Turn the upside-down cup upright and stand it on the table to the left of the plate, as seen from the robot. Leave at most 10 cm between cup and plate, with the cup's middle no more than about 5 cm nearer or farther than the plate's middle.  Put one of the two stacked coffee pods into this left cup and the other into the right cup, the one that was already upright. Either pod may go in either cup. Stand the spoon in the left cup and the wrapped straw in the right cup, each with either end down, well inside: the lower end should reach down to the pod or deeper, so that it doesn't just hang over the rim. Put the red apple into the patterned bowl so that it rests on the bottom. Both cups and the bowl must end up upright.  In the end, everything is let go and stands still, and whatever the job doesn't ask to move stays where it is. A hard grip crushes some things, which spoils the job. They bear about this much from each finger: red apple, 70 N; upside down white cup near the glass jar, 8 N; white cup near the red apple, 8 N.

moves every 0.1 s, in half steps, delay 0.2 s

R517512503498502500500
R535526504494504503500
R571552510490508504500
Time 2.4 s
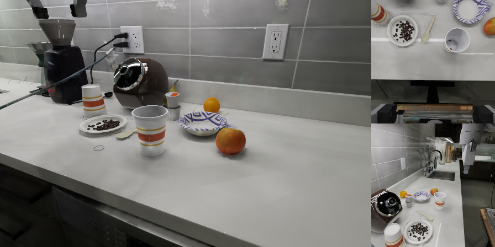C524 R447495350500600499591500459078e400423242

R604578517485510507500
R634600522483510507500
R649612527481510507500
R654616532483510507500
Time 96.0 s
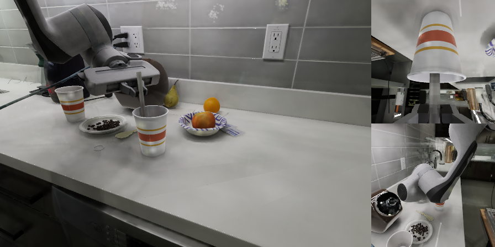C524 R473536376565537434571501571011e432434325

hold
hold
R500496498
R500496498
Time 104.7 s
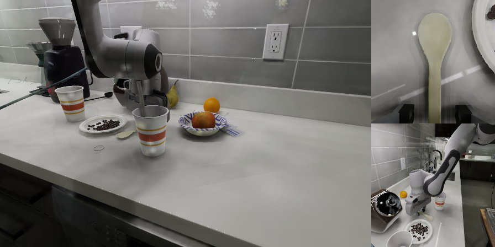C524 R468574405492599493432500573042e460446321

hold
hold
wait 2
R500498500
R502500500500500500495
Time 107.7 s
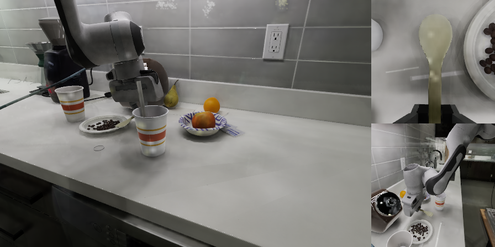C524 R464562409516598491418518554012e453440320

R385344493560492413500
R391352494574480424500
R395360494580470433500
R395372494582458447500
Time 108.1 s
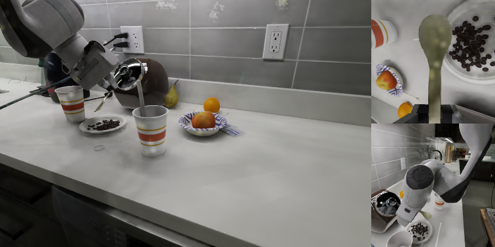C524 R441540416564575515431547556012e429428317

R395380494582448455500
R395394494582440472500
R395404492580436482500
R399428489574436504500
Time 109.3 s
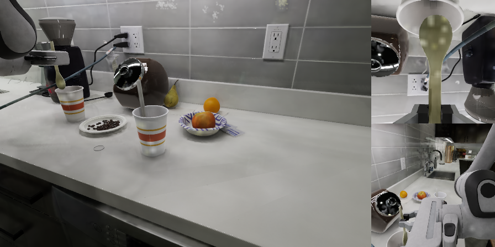C524 R398518422525510596403499525012e414421305

R508478486507502495500
R508480486505502495500
R504482487
R504484489
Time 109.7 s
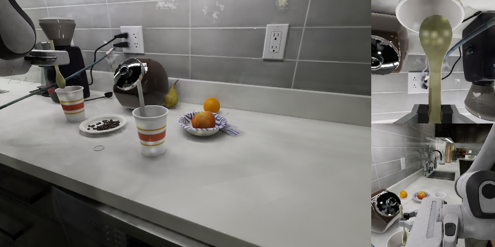C524 R398517422525507596403499526012e414420305

R503490493
R504496497
R504502501
R502506502
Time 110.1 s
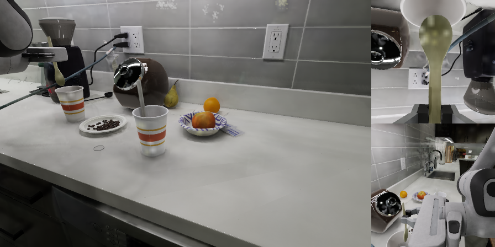C524 R399515420525505597403500525012e413419302

R501506504
R500506502
R498506502
R498506502
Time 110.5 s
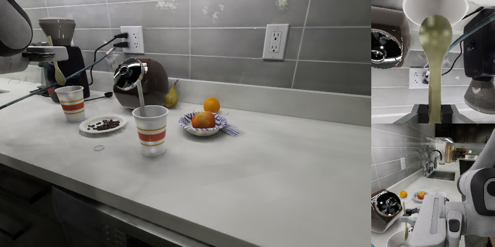C524 R399514420525505597403500525012e413419302

R498506502
R501506504
R501506504
R499506504
R499506504
R499504504
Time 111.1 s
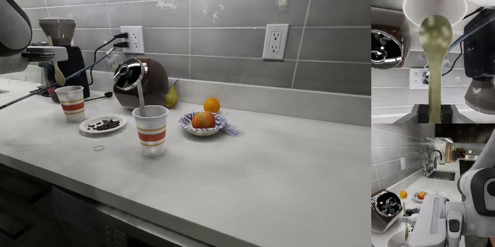C524 R399514420526505596403500526012e413419302

R499504504
R499504504
R499524504
R501542504
R501564504
R499578506
R497572507
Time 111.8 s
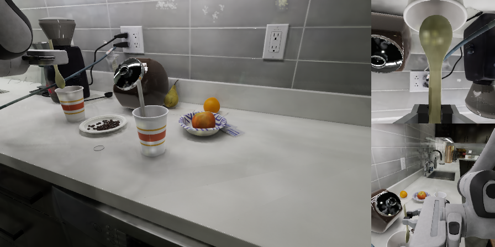C524 R399518420526507596404500527012e413420304

R495562509504496499500
R494540511506494499500
R494524513508492499500
R494514513508492499500
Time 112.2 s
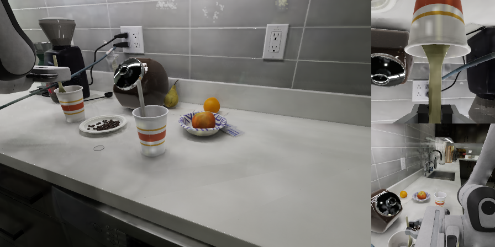C524 R400529419529509595404500529012e416424313

R494512511508492499500
R494512511508492499500
R493512509506492499500e495512519
R496516511506492499500e494514521
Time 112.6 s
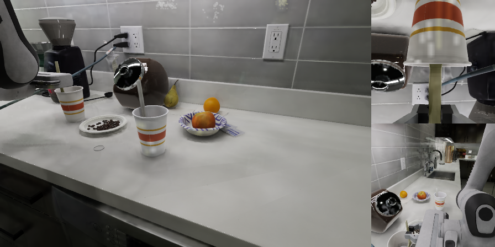C524 R400533419529508595404500529012e417427317

R494518511508492499500
R494522513508492499500
R494528513508492501500
R494522513506494501500
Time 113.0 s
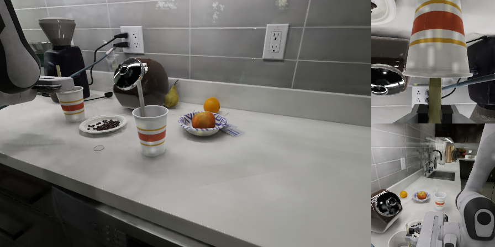C524 R400536419529509595404501529012e417428320

R494512513506494501500
R494500513508492501500
R494492511508492499500
R493490509508492499500
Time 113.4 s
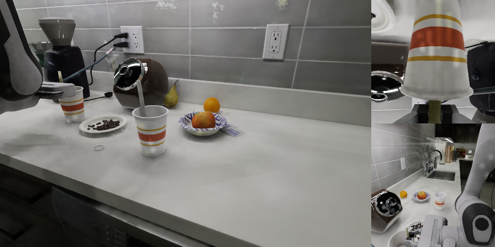C524 R400540420529509595404500529012e417431323

R493490509508492499500
R495492507506494501500
R497496505
hold
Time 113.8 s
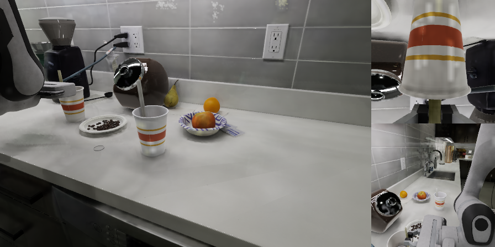C524 R400539421527507596404500527012e417431323

hold
hold
hold
hold
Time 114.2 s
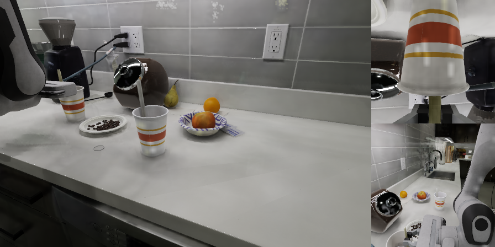C524 R399539421526506596403500526012e417431324

hold
R500500500500500500526
R502500500500500500526
R502500500500500500515
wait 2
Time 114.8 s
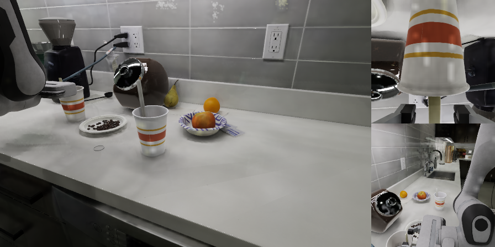C524 R399539421526506596403499526039e417431324

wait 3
R495490481
R489480461
R483458434500500500540
R478436410500500498540
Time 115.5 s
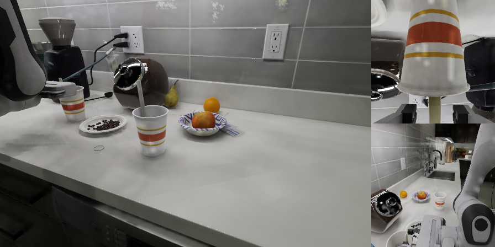C524 R399539421526506596403499526037e417431323

R483418401502502498526
R489408400
R499424421
R506446442
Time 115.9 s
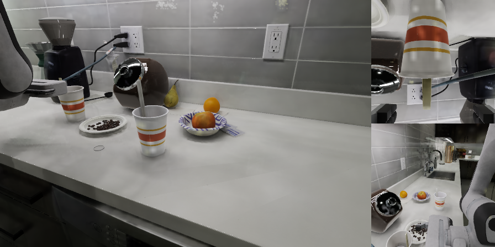C524 R395535414524505597403499524079e415427318

R511468459498506498500
R513482471496508501500
R512490476494508501500
R507490481496506501500
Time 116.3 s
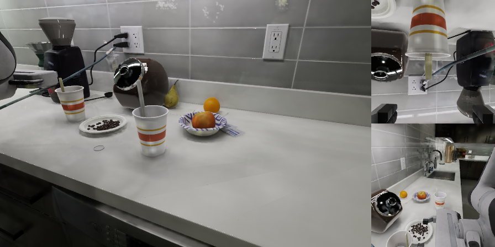C524 R394528409523503597403499523078e412422308

R504488485
R502488489
R501494496
hold
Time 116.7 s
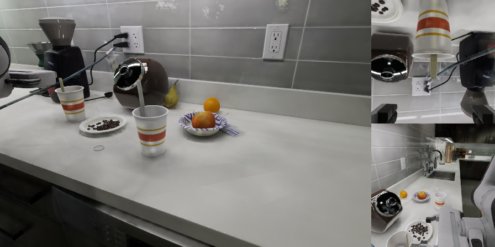C524 R395528406526506596403499526078e411421305

hold
R499504504
R499504504
R499504504
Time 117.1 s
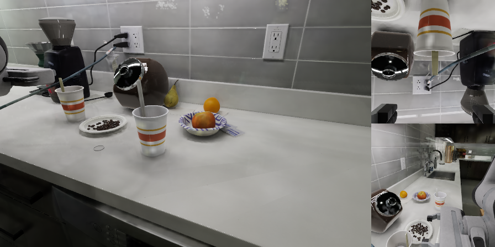C524 R395526405526505596403499526078e410420304

R499504504
R499504504
R499504504
R499504504
R499504504
R499504504
R499504504
R499504504
R499504504
R499504504
R499504504
R500504502
R500504502
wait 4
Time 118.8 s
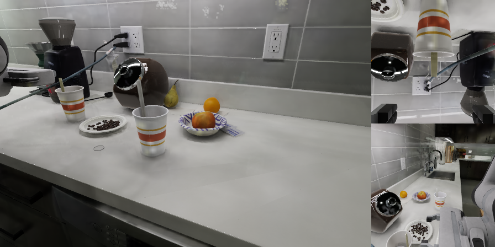C524 R395527406526506596404500526078e410420304

hold
hold
hold
hold
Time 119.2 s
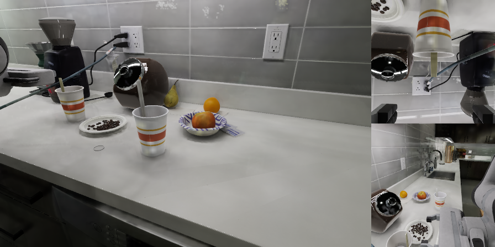C524 R395527406526506596404500526078e410420304

done
